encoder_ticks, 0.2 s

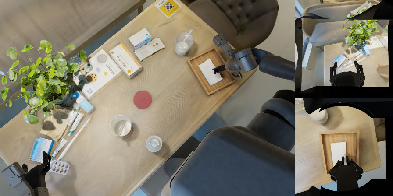R joints -62 55 22 -110 88 37 -28, 188 -469 41, 25 -10 -96, -36 -93 0, 9. L joints 9 26 -19 -116 -10 57 -34, 463 325 232, 77 -23 -60, -27 -96 1, 72. Camera 178 48 1066, 16 -18 -97, -75 -66 0
1345,2673,2300,795,3046,2470,1730,9,2147,2344,1828,731,1934,2691,1659,72

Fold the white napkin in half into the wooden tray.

1343,2672,2300,792,3046,2469,1728,26,2147,2344,1828,731,1934,2691,1659,72
